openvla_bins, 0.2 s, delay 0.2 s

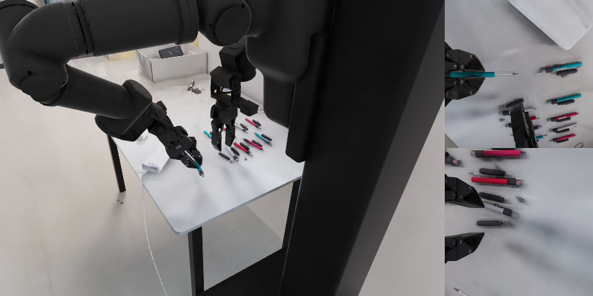R 0 -6 1078, -2 84 54, -72 36 -59, 43. L -83 46 967, 36 49 80, 83 -55 -4, 11. Camera 617, 1 -84 -54

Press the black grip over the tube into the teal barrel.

128 131 129 129 129 127 45 128 128 128 128 128 128 0
